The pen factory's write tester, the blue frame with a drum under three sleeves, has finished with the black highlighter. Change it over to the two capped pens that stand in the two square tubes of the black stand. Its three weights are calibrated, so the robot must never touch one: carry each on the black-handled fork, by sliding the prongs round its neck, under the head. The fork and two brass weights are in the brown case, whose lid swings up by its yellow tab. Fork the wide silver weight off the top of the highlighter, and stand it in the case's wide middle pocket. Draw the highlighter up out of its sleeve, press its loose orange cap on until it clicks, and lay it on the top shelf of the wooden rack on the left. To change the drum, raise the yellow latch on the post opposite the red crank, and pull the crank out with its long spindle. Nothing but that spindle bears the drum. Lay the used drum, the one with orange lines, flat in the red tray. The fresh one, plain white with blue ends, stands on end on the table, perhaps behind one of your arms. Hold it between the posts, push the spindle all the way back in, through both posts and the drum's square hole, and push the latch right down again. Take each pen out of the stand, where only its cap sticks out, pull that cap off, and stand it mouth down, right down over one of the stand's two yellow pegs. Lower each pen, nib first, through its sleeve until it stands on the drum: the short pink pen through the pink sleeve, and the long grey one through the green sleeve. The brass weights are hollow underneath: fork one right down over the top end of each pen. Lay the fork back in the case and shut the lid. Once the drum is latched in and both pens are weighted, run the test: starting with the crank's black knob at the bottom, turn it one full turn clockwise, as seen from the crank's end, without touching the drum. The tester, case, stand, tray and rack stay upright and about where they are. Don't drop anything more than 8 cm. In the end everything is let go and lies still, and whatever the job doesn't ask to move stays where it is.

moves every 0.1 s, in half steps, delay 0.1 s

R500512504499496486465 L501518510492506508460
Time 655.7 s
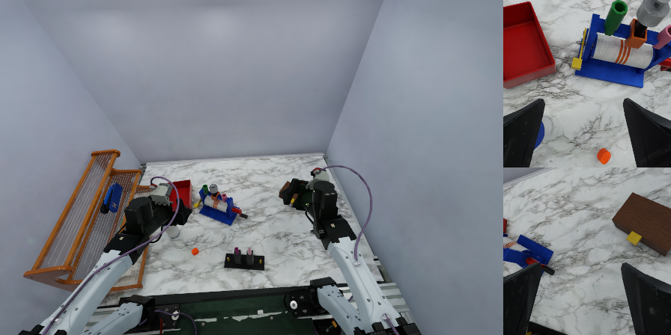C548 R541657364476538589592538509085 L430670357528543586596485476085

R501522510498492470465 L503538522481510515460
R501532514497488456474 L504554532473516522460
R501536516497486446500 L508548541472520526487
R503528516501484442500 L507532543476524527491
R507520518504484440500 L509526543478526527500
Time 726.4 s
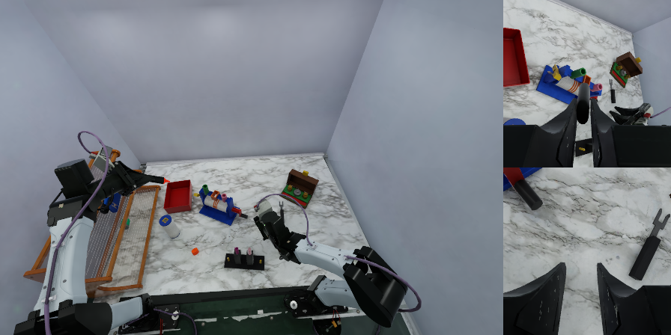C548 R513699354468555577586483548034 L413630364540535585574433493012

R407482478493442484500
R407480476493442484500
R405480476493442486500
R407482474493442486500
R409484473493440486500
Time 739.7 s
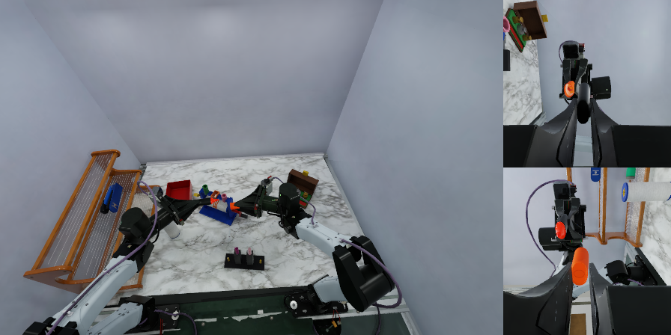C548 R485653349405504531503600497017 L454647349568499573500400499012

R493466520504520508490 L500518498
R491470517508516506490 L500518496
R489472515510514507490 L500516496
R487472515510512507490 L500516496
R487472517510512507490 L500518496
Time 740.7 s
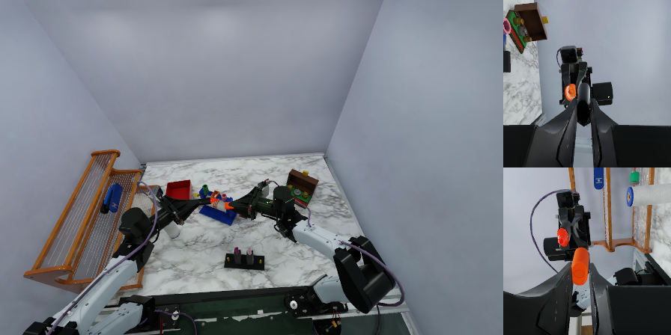C548 R481653349407505535503600492017 L454648350568499574500400499012

R501464520514510507490 L500512496
R501464520514510507490 L500504496
R503464520514510507490
R503464520514510507490
R501464518514510507490
R501464520514510507490 L502498496
R501464518514510507490 L502498496
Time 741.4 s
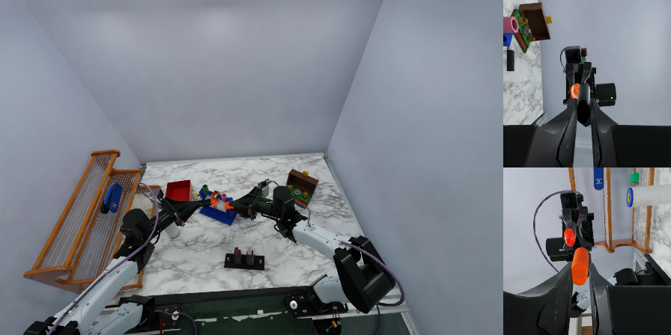C548 R481653349407505535503600492017 L454650349567501574500400501012

R503464520514510507490
R503464518514510507490
R503464518514510507490
R503464518514510507490
R503464518514510507490
R503464518514510507490
R501466516512508507490
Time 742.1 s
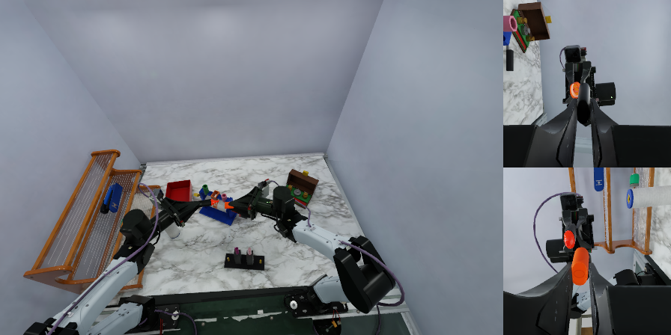C548 R481653350407505537502600493017 L454649349567500574500400500012

R501468512512506507490
R502472508510504505490
R500476506508502504490
R500478504506500502490
R500480504506500502490
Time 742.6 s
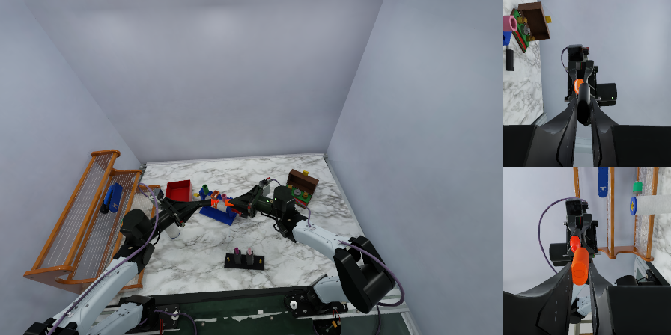C548 R481651351408502539501600496017 L454650349567500574500400500012

R500480504506500502490
R500482504
R500484502
R500484502
R500484502
R500484502
R500484502
R500484502
R500488502
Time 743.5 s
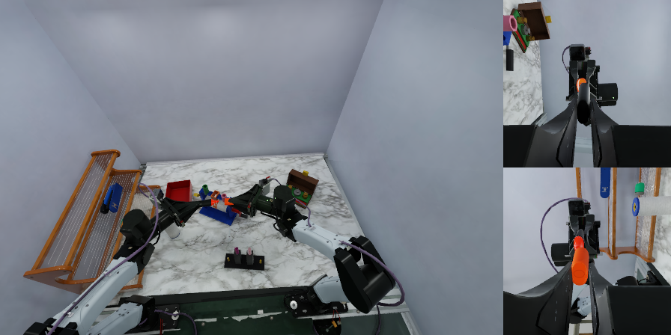C548 R481650351408501539500600497017 L454650349567500574500400500012

R502494500
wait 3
R498498496500498500490 L504500498502502502490
R494496492498498502490 L508502494504504504490
R493496488498496502490 L512502493504506502490
R489498485 L512502493504506502490
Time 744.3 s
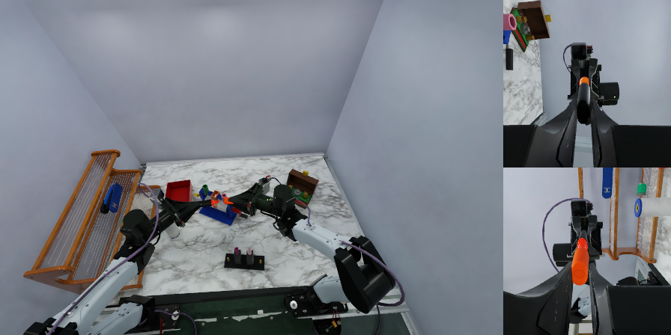C548 R481649351408501539500600497017 L455650349568500573500400500012

R489496485498494502490 L512502493504506502490
R489498485 L512502493502506504490
R491498485 L514502493502506504490
R491498485498496502490 L515504491502506504490
R491496485498496502490 L515504491502506504490
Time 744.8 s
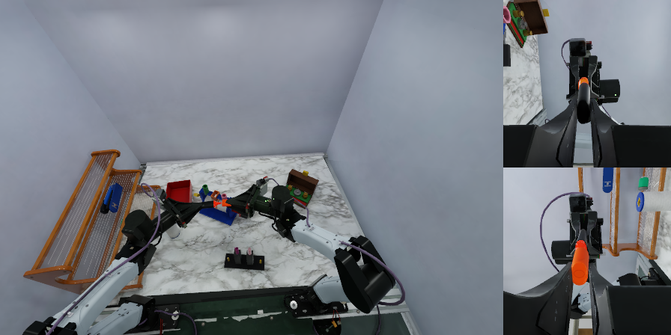C548 R479649349407500536499600497017 L457649347570500572500400499012

R493498488498496502490 L515504491502506502490
R491498485 L515504491502508502490
R491498485498494502490 L515504489502508504490
R493498490 L510504493502506504490
R498498494 L506504496
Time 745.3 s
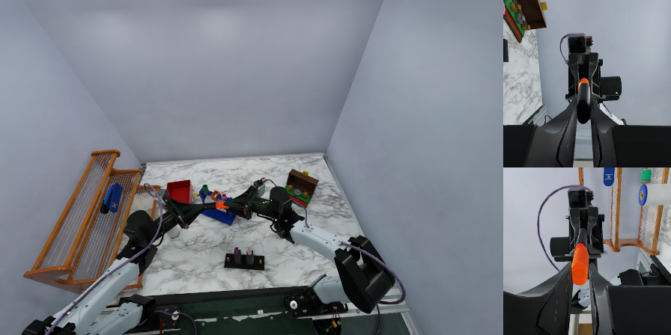C548 R477649347406500534499600498017 L459649346572499570500400499012

R498498496 L504504498
L504504498
L504504498
L504504498
L502504498
L502504498
L502504498
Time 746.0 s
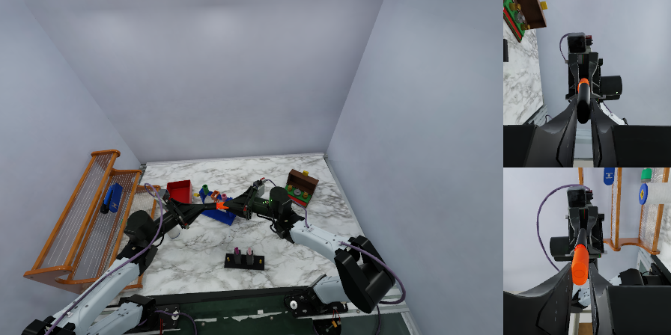C548 R477649346406500533499600497017 L459649346572499569500400498012

L502504498
L502506498
L502506498
L502506498
L502506500
L502506500
L500506500
L500506500
L500506500
L502506500
L502506500
L500506500
L500506500
L500506500
L502506500
L500506500
R498500502502496500490 L502504500494500500490
R494500502504492500490 L504502498492500498490
R488500493504488500490 L515502489492508498490
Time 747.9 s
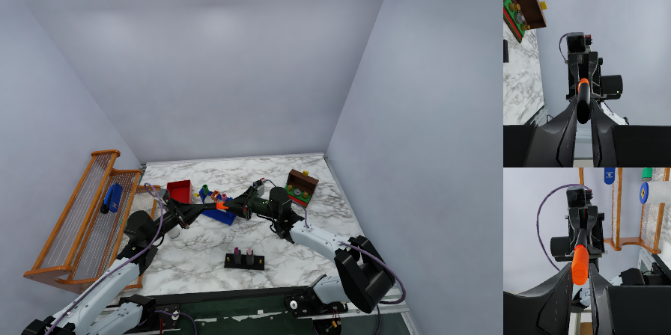C548 R477649346406500533499600496017 L460649346572499569501400497012

R483500483502484500490 L523502477492514498490
R482498473502482498490 L532500468494522498490
R476498465502478498490 L539498458494528498490
R473498456502474498490 L547500447494536498490
R467500448500472498490 L554500437494542498490
R464500440500468498490 L563500426494550498490
R458502431500464498490 L569500416492556498490
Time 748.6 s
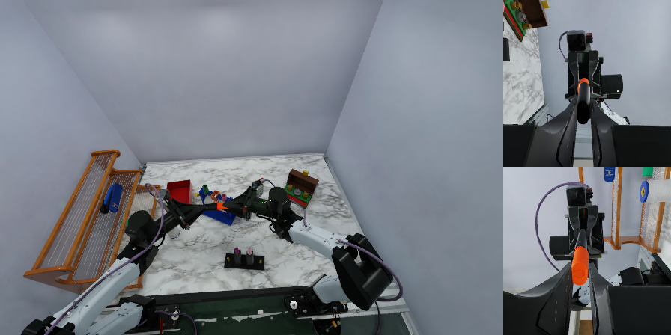C548 R476649346405500532499600497017 L460650345572500569501400498012

R460502433500464498490 L565500418492554498490
R462502436500464498490 L565500420492554498490
R462500436500464498490 L563500420492554498490
R462500436500464498490 L563500420492554498490
R469500450500472498490 L552500437494542498490
R478498467500478498490 L539498456494530498490
R485498479502484498490 L526498471494520498490
R491496487502490498490 L515498483494512498490
R491496489502490498490 L515498485494512498490
R496496498502494498490 L506498492494506498490
R502494504502496500490 L498496500496500498490
R504494508502500500490 L494496506496496496490
R505494512 L489496509496494496490
R509494515502502498490 L485496513496490496490
R511494519504504498490 L481496517496488496490
R511492519504506500490 L479496521496486496490
R511492519502506500490 L481496519496486496490
R513492523502506500490 L477496521496484496490
R515492525502508500490 L474496525496482496490
R515492525504508500490 L474496525496482496490
R515492525504508500490 L474496525496482496490
R515492523504508500490 L474496525496482496490
R515492523504508500490 L474496525496482496490
R515492523504508500490 L475496523496482496490
R515492523504506498490 L475496523496484498490
R515492523504506498490 L477496523496484498490
R515492523502506500490 L477496523496484498490
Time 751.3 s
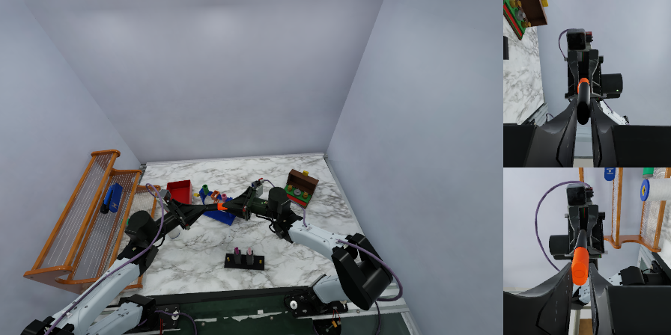C548 R476649346405499531498600497017 L460650345573500569501400499012

R515492523502508500490 L476496525498484498490
R515492525502508500490 L476496525498484498490
R507494512502504500525 L490498507500494500490
R500496498500498502525 L504500492504506502490
R500500492498496500523 L502500496502502500490
R499510488496492496500 L504496496502502500490
R527524492496492492500 L509502490500506500490
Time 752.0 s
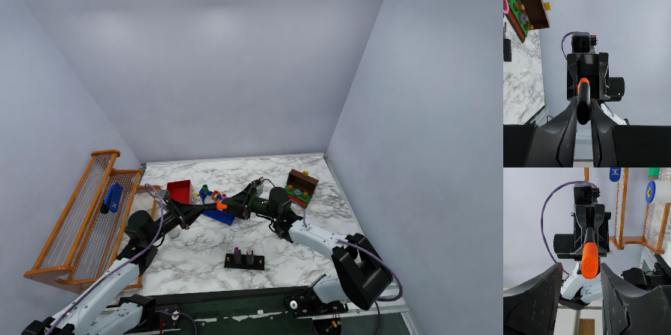C548 R476647346405497531496600499041 L460650346571501570502400500012

R553532489497490488500 L513506483498512502490
R576546495505492478500 L487506481498512506490
R590562497514496469500 L461504482498510508490
R565562492510496471500 L463500482500508508490
R545574487510496467500 L455486487505504518490
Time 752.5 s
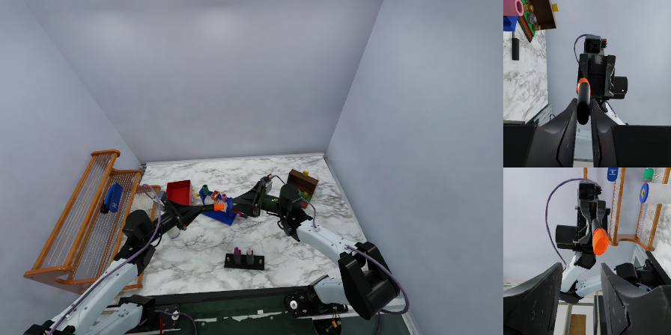C548 R486646347405498531500600507041 L455652346570505571504400504012

R531584484510496463500 L452478491506502528490
R529580490506498464500 L456472495508502529490
R531574492510500465500 L446458505512496529490
R531568492512502465500 L452460505512496531490
R529562492512500467500 L456462505510498529490
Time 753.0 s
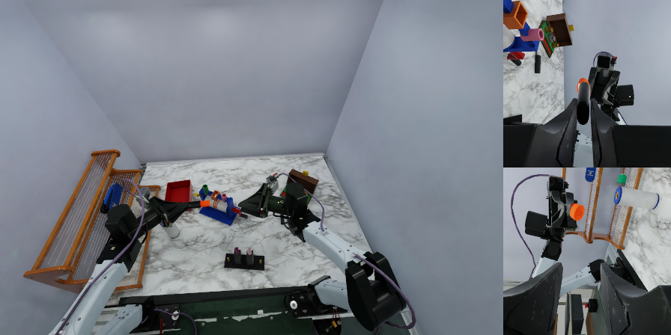C548 R491652346405507531513597519041 L443650348563513577518402503012

R529558492516500467500 L445454511512494531490
R530556496518500465500 L443456513512494531490
R528552496514500469500 L453464511508496527490
R528554498518500465500 L447468513508496533490
R530554500522498461500 L443470513506494536490
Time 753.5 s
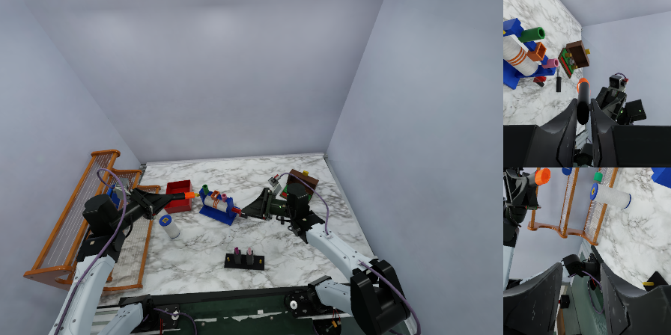C548 R494658345407516532526591532041 L430642352551519584535406500012

R526548502518498467500 L453474509506496530490
R526550504520496463500 L447474511506494534490
R524554505522496461500 L441476513506492538490
R522548503518496465500 L449476515504494532490
R520552507520494463500 L439472518508490535490
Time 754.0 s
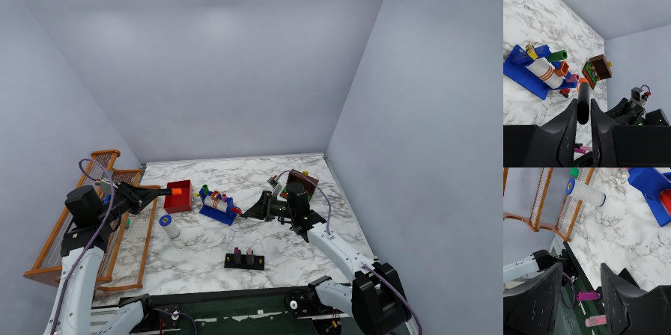C548 R497664346410526534541578548041 L416637356537527589555417503012

R519558509520492459500 L437472516506490538490
R516554507514492465500 L447474515506492532490
R512558509514488461500 L439468518508490537490
R507564510516486459500 L435470520508490539490
R508556506512486463500 L445472519506492532490
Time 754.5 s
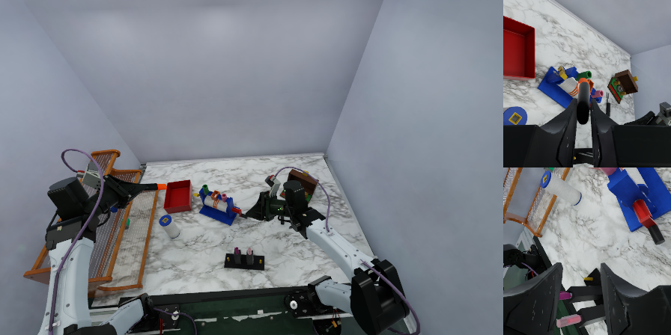C548 R498668349413534536549564559041 L406634358525532592569428506012

R505558510514484461500 L437466522508488535490
R505558514514482459500 L433466522510488539490
R503552512510484463500 L443466519508490533490
R501556514512482461500 L435460522510488537490
R503558514512480459500 L430460524510488539490
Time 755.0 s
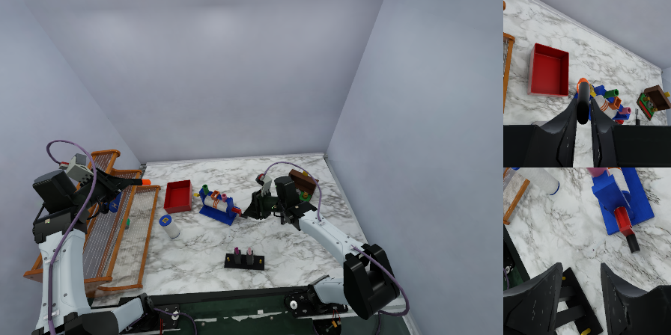C548 R496673354417543534553547571041 L393630361509533594581443512012

R503552510510482465500 L443462523510490535490
R503556514510480461500 L432460524510488537490
R505558514512480459500 L428456526512486541490
R505550510508482462500 L438454524512488535490
R505554512510480461500 L430450526514486539490
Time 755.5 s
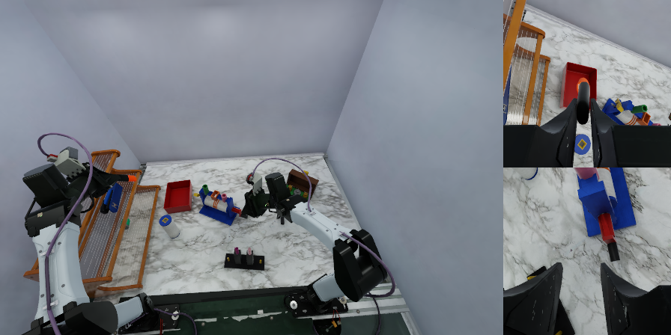C548 R493678359421553533552528580041 L382628364494533594589459520012

R507558512513478457500 L424444530515486543490
R508552508508482462500 L434444528516490539490
R505558510510480459500 L426438532517488543490
R505560512513478457500 L422436533517486545490
R507552510508482462500 L436436530518488539490
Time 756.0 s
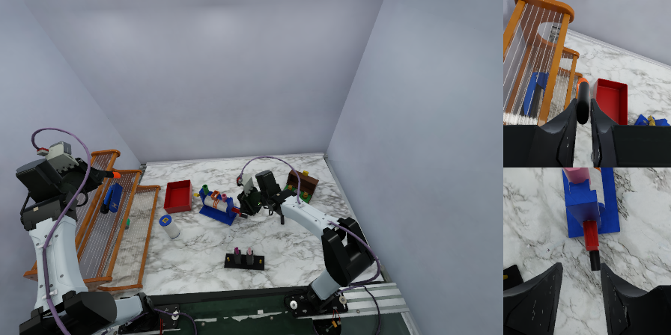C548 R490683364428561533548510587041 L369625367480530593593476528012

R500558508504486468500 L428438530518488541490
R500562502498490474500 L430442526518488539490
R498556500495492480500 L436442524518490537490
R502542496495494484500 L445458521516494529490
R508526494495496488500 L457468517517498523490
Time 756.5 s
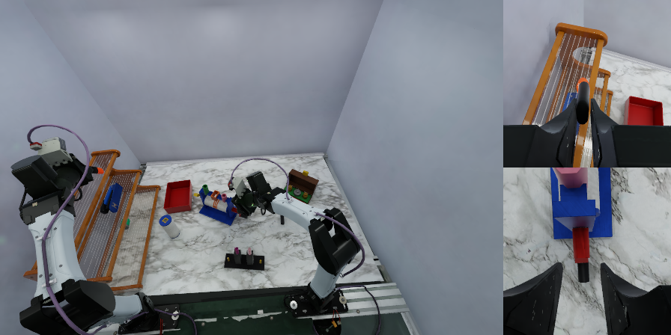C548 R487691368433568531543500590041 L357623370467524591593493535012

R508514494496496492500 L463478516515500519490
R508512494496496492500 L475486517513502513490
R508514492496496492500 L483500517510504509490
R508514492496496492500 L487504517508504506490
R508514492494496492500 L487508515508506504490
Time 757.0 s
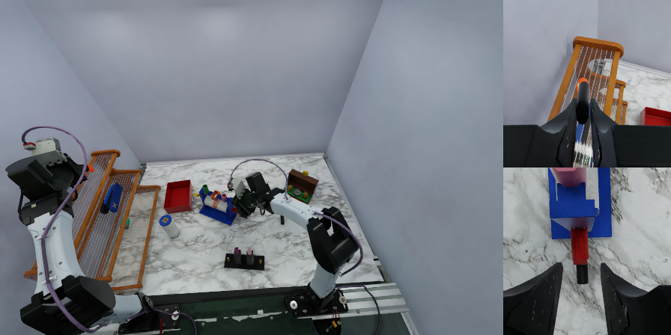C548 R487691368434568532543499590041 L351621370462518591592499539012

R511514491494496492500 L489508515506506504490
R511516491494496492500 L489508515508506504490
R511516491494496492500 L493508518508508504490
R511516491494496492500 L497506518508508504490
R511516489494496492500 L501498516508508504490
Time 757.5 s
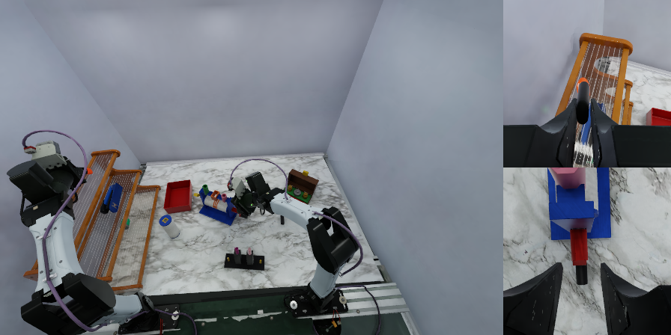C548 R487691368434568532543499590041 L348624369461518590592499540012

R511516489495496490500 L503492516508510504490
R511516489494496492500 L503490516508510504490
R511516489492496492500 L505492516506508502490
R511516489492496492500 L505492516506508502490
R511516489492496492500 L505492516506508502490
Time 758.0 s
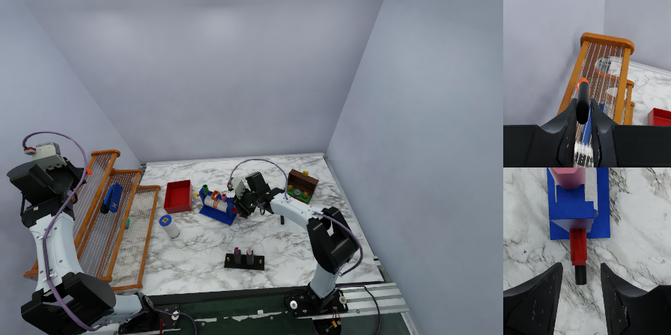C548 R487691368434568533543498590041 L348625369461517590592500540012

R511516489492496492500 L505492516506508502490
R511516487492496492500 L505492516506508502490
R511518487490498491500 L505492516506508502490
R511518487490498491500 L505492514506508502490
R511518487490498491500 L505490510506506502490
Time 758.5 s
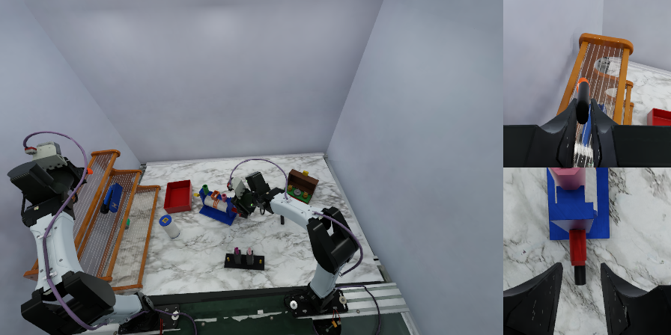C548 R487691369434568533542498591041 L348625370462517591592500538012

R511518487490498491500 L504490506506504502490
R511518487490498491500 L504492504
R511518487490498491500 L504496502
R511518487492498492500
R509516488492498494500
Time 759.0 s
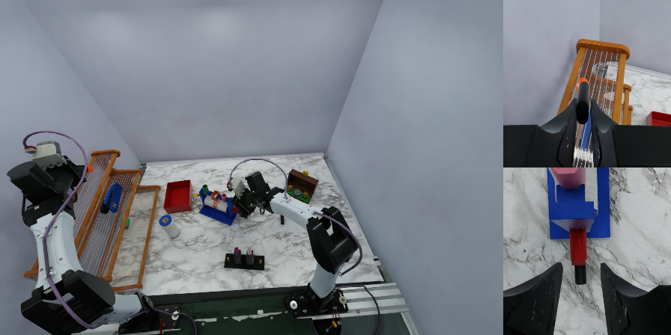C548 R487691368435569532542498591041 L348624371464515592593500537012

R507510490496498496500
R504506494
R504504496
R504504496
R502504496
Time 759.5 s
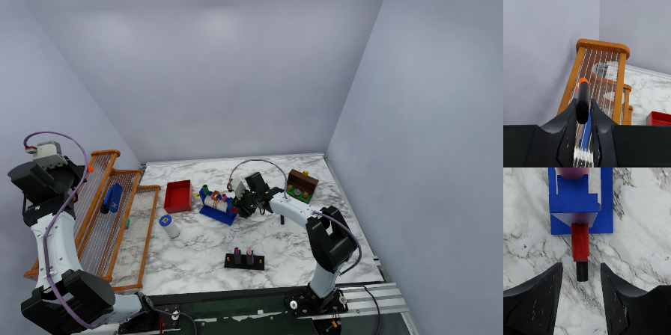C548 R488693367436570530542499591041 L348624372464515592593500536012

R504504496 L502496498
R502504496 L502496498
R504504496 L502496498
R504504496 L502496498
R494512500 L502496498500500500508
R484520503496500500500 L502496498
R476528507 L502506498
R471528512 L502514498
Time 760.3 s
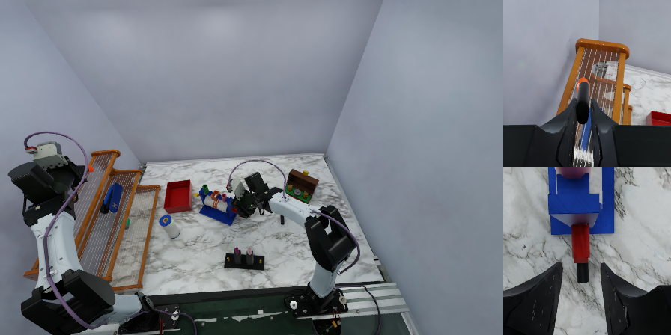C548 R487694367436571529541500591041 L348624372464515592593500536013

R469524516 L505522490
R469516520504502506500 L507520482
R475506519504502506500 L512528475
R483498513504504506500 L512534471
R487492511504504506500 L510542471496500496500
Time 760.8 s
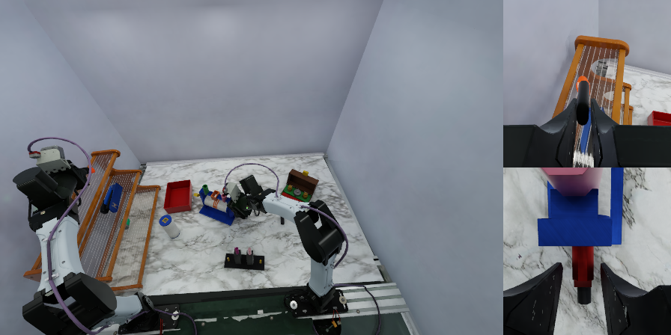C548 R483701368437573526539501592041 L349627370464511593593501536013

R489488509504504506500 L508548470494500496500
R492490508502504506500 L506552474492498494500
R494492506 L503554480490498493500
R494492506 L503554484490498491508
R494492506 L499548488488498491500
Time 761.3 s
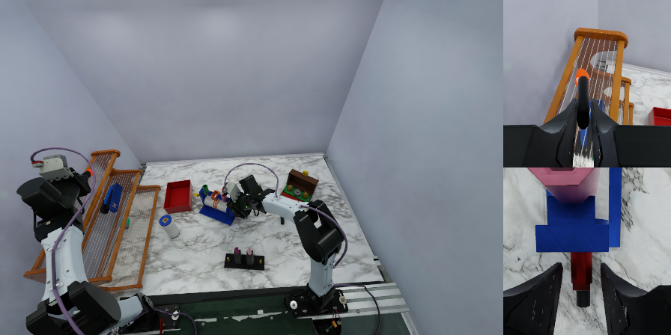C548 R483701369436572527540500592041 L351630366464508593593502536013

R494492506 L499550488488498491500
R494492506 L499552488488500491500
R494492506 L499554486488500491500
R494492506 L501554486488500491500
R496494504 L501546490488500491500
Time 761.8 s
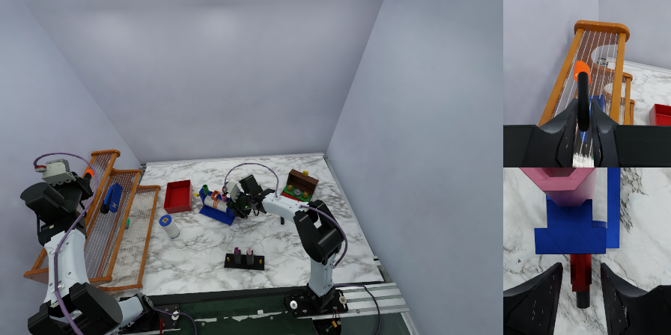C548 R483700369436572528541501591041 L351633365464509593593501536013

R498496502 L502536492490500491500
L500530492490498493500
L500528492490498493500
L500526492490498493500
L500526492492498494500
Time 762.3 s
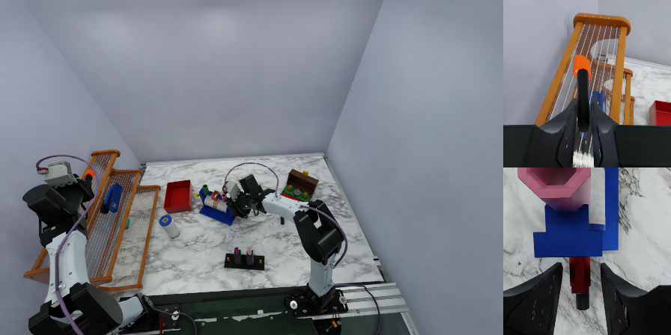C548 R482700370435571529541501591041 L351635365464510593593501536013

L500524494492498494500
L500524492492498494500
L498522494492498494500
L498522494492498494500
L498522494492498494500
L500522494492498494500
L500522494492498494500
L500522494492498494500
L498522494492498496500
L498522494492498496500
L498520494492498496500
L498520494492498496500
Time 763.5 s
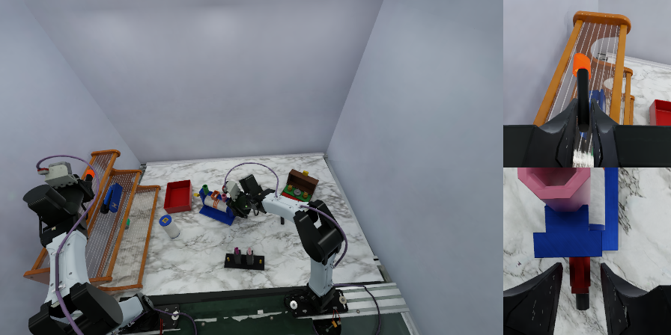C548 R482700370435571529541501591041 L352636365464511593593501536013

L498520494492498496500
L498518494494498496500
L498518494494498496500
L498516494494498496500
L498516494494498496500
L498514494494498496500
L498514494494498496500
L498514494494498496500
L498514496494498498500
L498514494494498498500
L498514496494498498500
L498514496
L498514496
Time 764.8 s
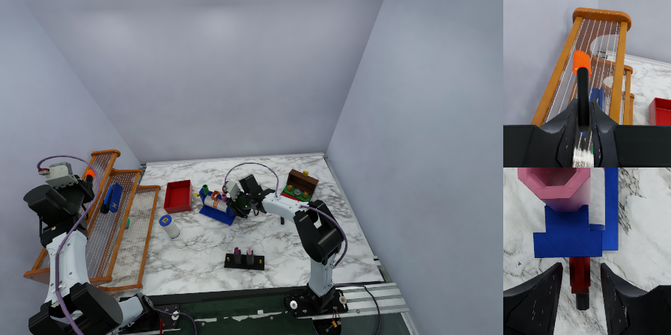C548 R482700370435571529541501591041 L352637364465512593593500536013

L498512496496498496531
L498512496496498496531
L498508496496498498524
L496502498
L496500498
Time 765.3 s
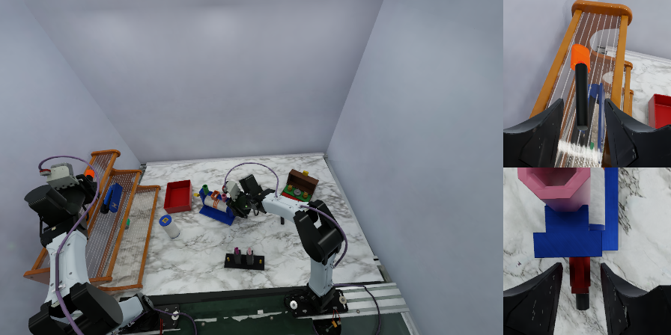C548 R482700370435571529541501591041 L352639364465515592593499536043

L496498498
L496498498
L496498498
L496498498
L498504498498500498500
L502512496496500496500
L509498485494502496500
L514482475492502494500
L516458467492502496500
L518434465494502498500
L518396471500504506500
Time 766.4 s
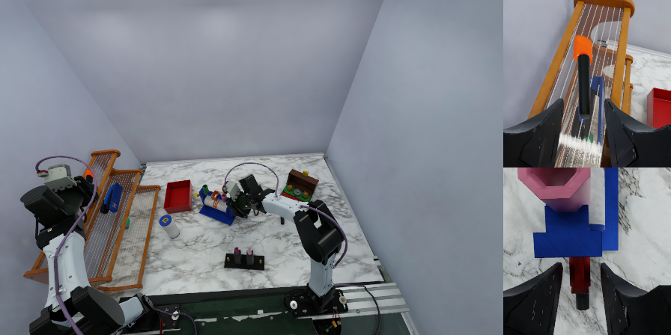C548 R482700370435571529541501591041 L353638361464520591593498537043

L516368471503504514500
L543396485506512526500
L570440496508522535500
L574486504504522530500
L577514515502526530500
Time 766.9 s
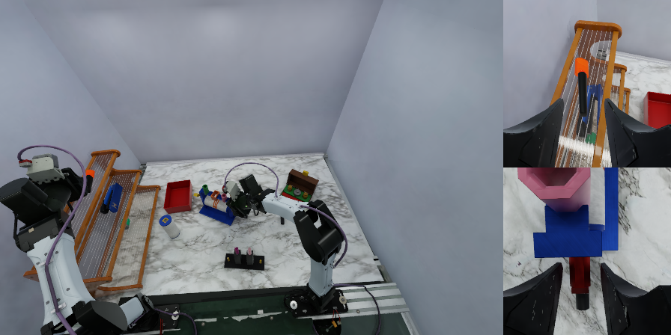C548 R482700370435571529541501591041 L358623356466515593594505534043

L573518520504524534500
L569520520504524536500
L575518519504524536500
L571510516508524537500
L571514516508524535500
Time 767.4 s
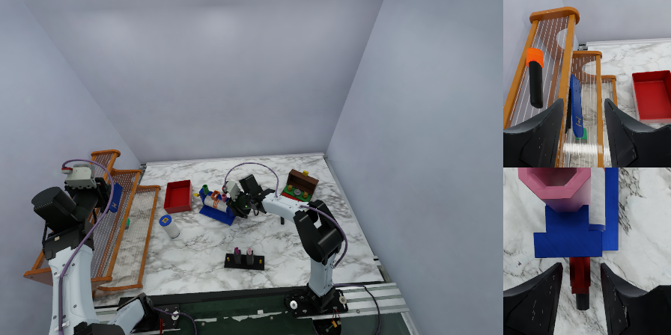C548 R482700370435571529541501591041 L374633358481515597597519516043

L549506513506516526500
L551506515506516528500
L555506515508516531500
L567518516508520533500
L573522516508522535500
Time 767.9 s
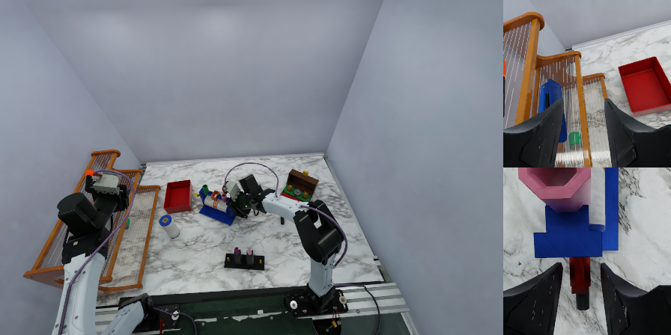C548 R482700370435571529541501591041 L386640360493515599595532502043

L571518516510522537500
L567514516510520537500
L567516516512522537500
L567516518514522537500
L559514516514520535500
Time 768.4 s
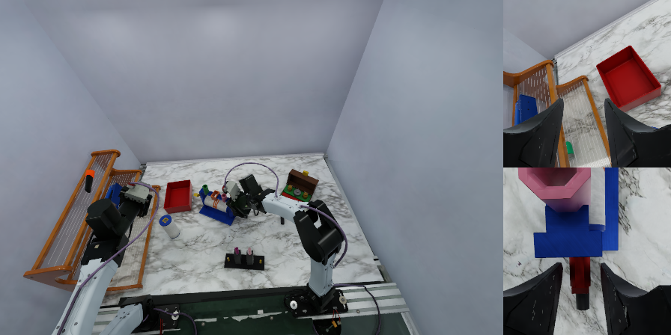C548 R482700370435571529541501591041 L403651362509517598586549484043

L563518518516522535500
L563518518520524537500
L553514517518520531500
L555522519520524533500
L557522521522526535500
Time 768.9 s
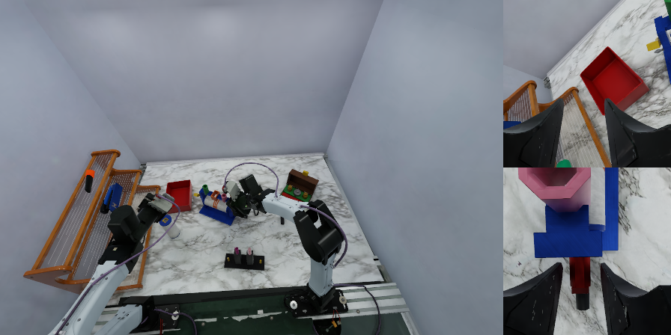C548 R482700370435571529541501591041 L414659363520518596573562473043

L549516519520522529500
L557522519522526531500
L561518520526530534500
L553510515524526528500
L559518514526532530500
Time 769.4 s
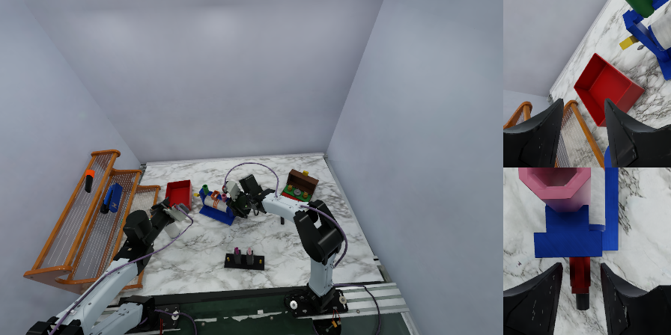C548 R482700370435571529541501591041 L422670365530518593557575467043

L561514516530534530500
L569526516534540534500
L573538514532544536500
L573530512538546536500
L573520512542548537500
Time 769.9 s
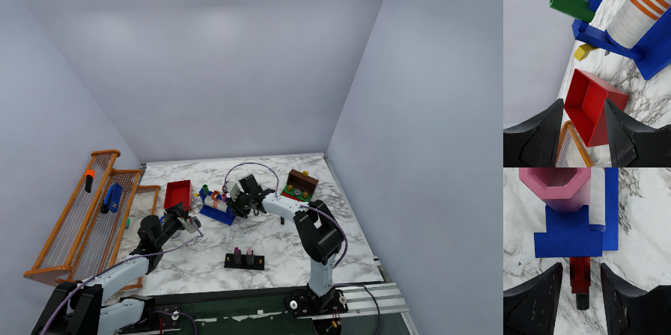C548 R482700370435571529541501591041 L432685367546521586532587462043

L577518513544548537500
L578518511544548537500
L562500508538538526500
L556496505535534522500
L552488507533532518500
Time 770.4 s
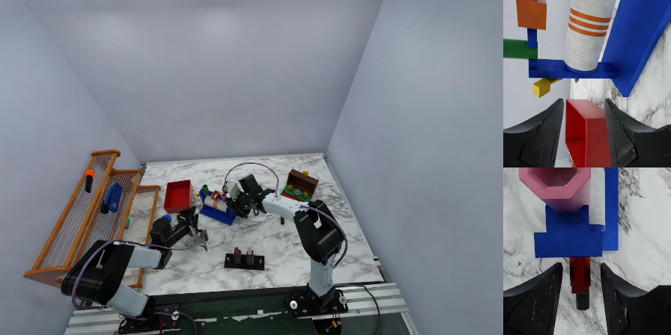C548 R482700370435571529541501591041 L440695368560522577508594467043

L554498509529530518500
L550502509523526515500
L547486517523520511500
L543472525524516505500
L540468528520512501500
